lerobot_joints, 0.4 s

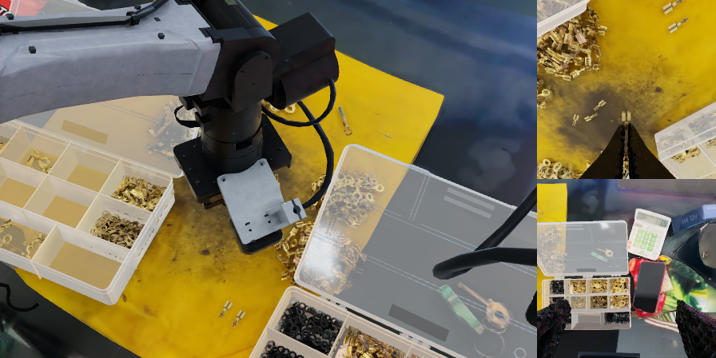R joints -14 78 99 -83 -7 -13, 281 -276 306, 47 1 -88, 1 -100 0, 94. L joints -25 113 89 -67 0 97, 333 78 71, -2 2 -100, -84 54 3, 6. Camera 18 -161 739, 45 28 -85, 52 -86 -1
{"right_j1.pos": -13.8, "right_j2.pos": 77.8, "right_j3.pos": 98.8, "right_j4.pos": -83.3, "right_j5.pos": -6.7, "right_j6.pos": -13.1, "right_grip.pos": 100, "left_j1.pos": -25.3, "left_j2.pos": 113.5, "left_j3.pos": 89.0, "left_j4.pos": -67.0, "left_j5.pos": -0.2, "left_j6.pos": 97.0, "left_grip.pos": 6}

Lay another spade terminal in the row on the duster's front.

{"right_j1.pos": -13.8, "right_j2.pos": 77.8, "right_j3.pos": 98.8, "right_j4.pos": -83.3, "right_j5.pos": -6.7, "right_j6.pos": -13.1, "right_grip.pos": 100, "left_j1.pos": -30.9, "left_j2.pos": 104.2, "left_j3.pos": 75.9, "left_j4.pos": -62.3, "left_j5.pos": 0.1, "left_j6.pos": 77.5, "left_grip.pos": 0}
